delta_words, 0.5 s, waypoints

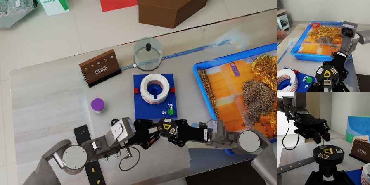R 84 822 186, -99 0 15, 15 1 99, 20. L 61 754 177, 89 28 35, 37 0 -93, 15. Camera 985, 0 93 36, 100 0 0

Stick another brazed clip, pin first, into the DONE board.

R right 0 tipaway 0 close 20 L right 4 down 6 away 1 tipaway 0 close 7
